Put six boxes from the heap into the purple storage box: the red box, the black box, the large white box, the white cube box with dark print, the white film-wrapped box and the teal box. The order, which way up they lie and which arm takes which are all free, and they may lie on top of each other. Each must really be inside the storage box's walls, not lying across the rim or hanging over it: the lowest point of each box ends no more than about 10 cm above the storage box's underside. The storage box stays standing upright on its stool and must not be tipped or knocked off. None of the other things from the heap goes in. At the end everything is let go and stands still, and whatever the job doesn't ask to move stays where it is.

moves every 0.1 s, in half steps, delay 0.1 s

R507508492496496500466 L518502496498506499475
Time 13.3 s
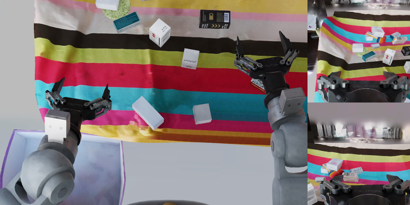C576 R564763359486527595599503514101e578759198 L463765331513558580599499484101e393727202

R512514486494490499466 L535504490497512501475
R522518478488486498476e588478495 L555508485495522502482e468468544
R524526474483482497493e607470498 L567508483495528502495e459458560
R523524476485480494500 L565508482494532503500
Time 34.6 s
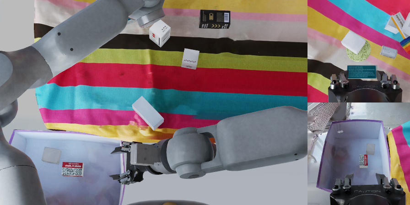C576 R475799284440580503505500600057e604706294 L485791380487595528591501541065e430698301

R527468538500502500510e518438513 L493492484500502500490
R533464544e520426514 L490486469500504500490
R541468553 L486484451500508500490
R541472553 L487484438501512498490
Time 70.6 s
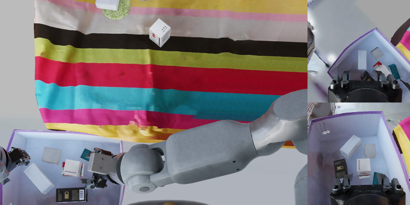C576 R456818284446583511520500598059e579723294 L419792278500600500574501567055e375670214

R542420487e543436526
R538428489e532430529
R529448493
R522464494
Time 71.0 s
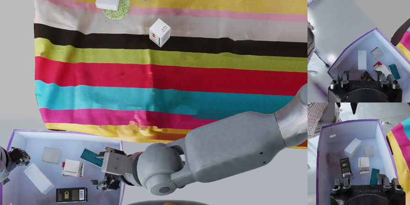C576 R464803282445583511519500598059e588713298 L419792278500600500574501567055e375670214

R512482495e501466514
R502492501e494472515
hold
hold
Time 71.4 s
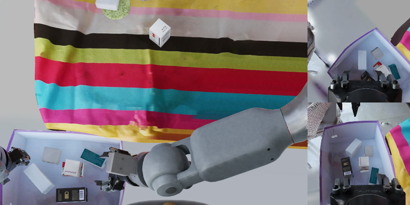C576 R466800281445583511519500598059e589708300 L419792278500600500574501567055e375670214

hold
hold
hold
hold
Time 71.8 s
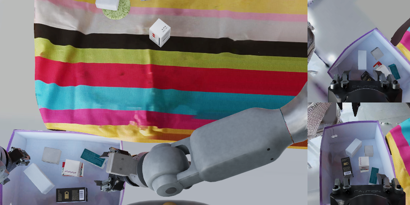C576 R466800281445583511519500598059e589708300 L419792278500600500574501567055e375670214

hold
hold
hold
hold
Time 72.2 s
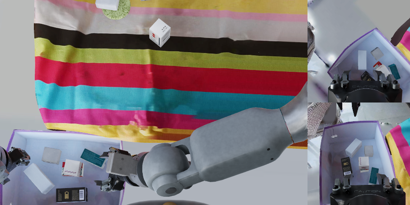C576 R466800281445583511519500598059e589708300 L419792278500600500574501567055e375670214

hold
hold
hold
hold
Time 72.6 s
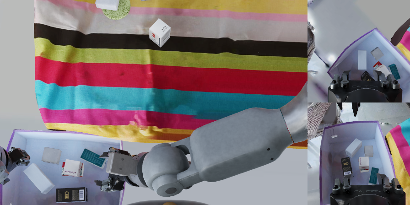C576 R466800281445583511519500598059e589708300 L419792278500600500574501567055e375670214

done
